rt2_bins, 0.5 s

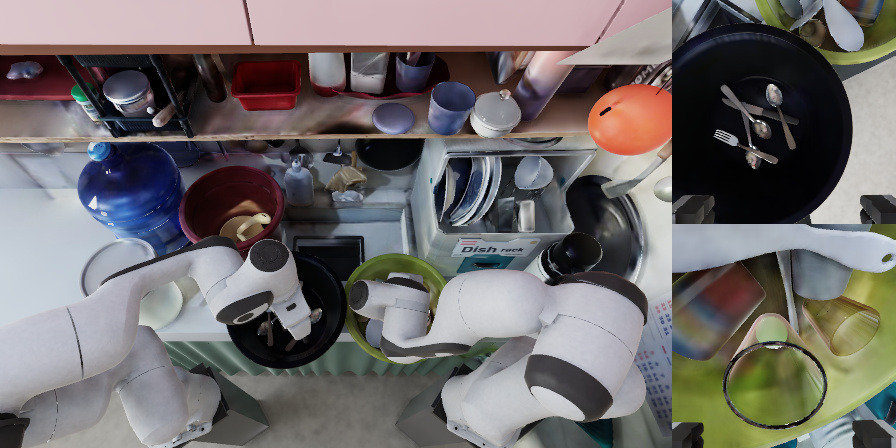R 209 -244 154, 9 -64 -76, 92 -24 31, 78. L 176 112 310, 0 1 -100, -84 -54 -1, 78. Camera -135 -12 1233, 51 0 -86, 0 -100 0

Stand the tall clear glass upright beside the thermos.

0 131 124 116 128 128 128 0 128 128 128 128 128 128 0
